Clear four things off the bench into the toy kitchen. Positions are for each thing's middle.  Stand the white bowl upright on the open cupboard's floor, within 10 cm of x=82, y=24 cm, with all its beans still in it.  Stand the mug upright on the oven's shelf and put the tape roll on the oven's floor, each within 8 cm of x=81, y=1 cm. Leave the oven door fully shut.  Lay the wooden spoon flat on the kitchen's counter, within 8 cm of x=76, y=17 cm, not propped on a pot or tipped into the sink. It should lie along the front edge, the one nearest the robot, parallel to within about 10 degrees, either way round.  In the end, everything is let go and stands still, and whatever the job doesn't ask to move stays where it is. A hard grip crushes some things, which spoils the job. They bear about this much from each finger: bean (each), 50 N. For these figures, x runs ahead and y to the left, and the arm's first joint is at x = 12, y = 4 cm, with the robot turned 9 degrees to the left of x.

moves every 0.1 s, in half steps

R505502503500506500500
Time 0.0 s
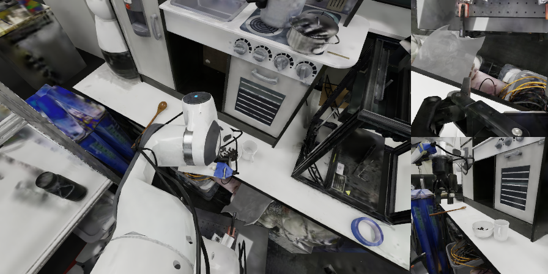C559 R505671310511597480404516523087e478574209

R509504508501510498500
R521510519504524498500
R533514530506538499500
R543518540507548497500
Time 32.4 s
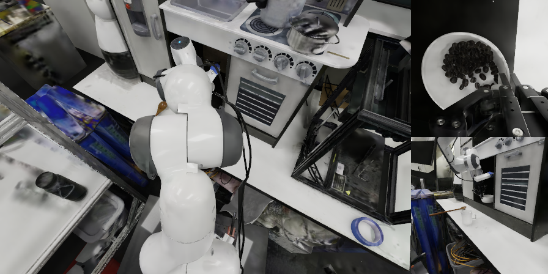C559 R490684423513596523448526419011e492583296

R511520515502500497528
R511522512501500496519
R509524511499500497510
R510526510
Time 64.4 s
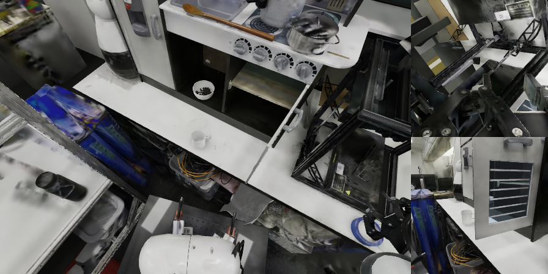C559 R623642281521557579433567469044e506611173

R558536462498528530500
R562542463498528530500
R567548463498530530500
R563546466498528530500
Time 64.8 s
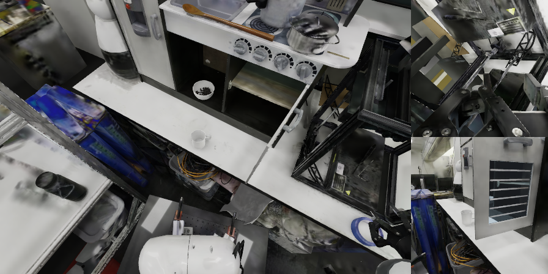C559 R631650276521559578421557478044e509609175

R567552466500530529500
R570554468500530529500
R570556468498530528500
R573560472499532526500
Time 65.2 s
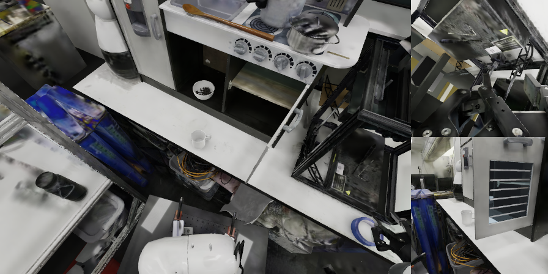C559 R638660272519562576411544487044e516609177

R576562475497532525500
R579564474497534525500
R564542478497526518500
R564542478496526517500
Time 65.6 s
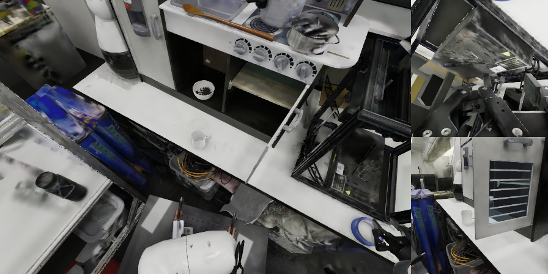C559 R645671270519564575406533496044e523610180

R565544477497528518500
R571556474496530519500e550500530
R563544476496526517500
R566546478497528515500
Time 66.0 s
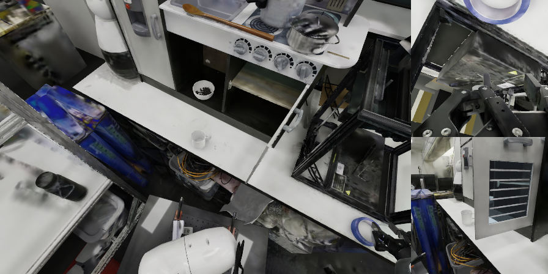C559 R651681269519566573403522505044e530611183

R572548477499528516500
R576556475499530519500
R568542479500526514500
R569538482503526514500
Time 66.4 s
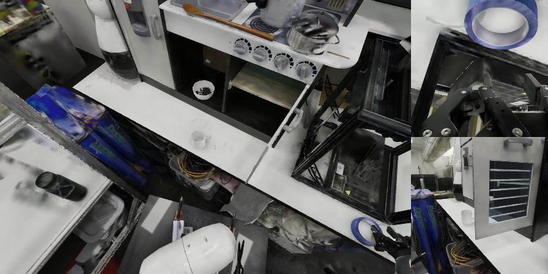C559 R658691267518569570402512513044e537614187

R566532482504526512500
R562528480504524512500
R560524480503522509500
R554516481503520507500
